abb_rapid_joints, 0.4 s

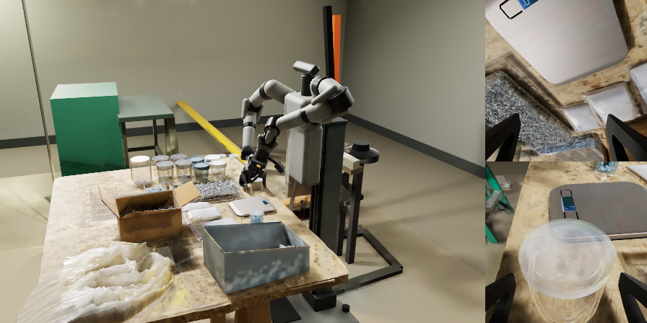R joints -28 66 -84 -110 17 -29 -17, 220 -20 31, 8 95 -32, 100 -9 0, 84. L joints -82 73 -94 -133 -81 -38 -28, 297 129 145, 31 -17 -94, 51 86 0, 68. Camera 917 1698 831, -32 -88 -34, -94 34 0
T_ROB_R: MoveAbsJ [-28.2,66.3,-84.4,-110.1,17.5,-29.1,-17.0], vmax, fine, tool0;
T_ROB_R: g_MoveTo 83.7;
T_ROB_L: MoveAbsJ [-81.9,72.7,-94.2,-132.5,-81.3,-38.4,-27.8], vmax, fine, tool0;
T_ROB_L: g_MoveTo 68.3;

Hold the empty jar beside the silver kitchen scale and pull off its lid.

T_ROB_R: g_MoveTo 84.1;
T_ROB_L: MoveAbsJ [-82.0,71.4,-95.6,-135.2,-85.1,-39.4,-26.0], vmax, fine, tool0;
T_ROB_L: g_MoveTo 70.2;
